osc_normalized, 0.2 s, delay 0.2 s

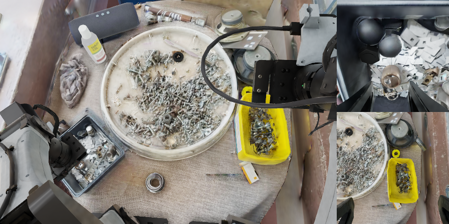R 271 -170 317, 47 0 -88, 1 -100 1, 98. L 152 279 52, -1 -1 -100, 77 -64 0, 43. Camera 58 1 718, 35 6 -93, 8 -100 -4

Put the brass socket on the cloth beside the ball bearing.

[0.000, 0.000, 0.000, 0.000, 0.000, 0.000, -1.00, -0.001, 0.001, -0.035, 0.004, -0.005, 0.022, 0.15]
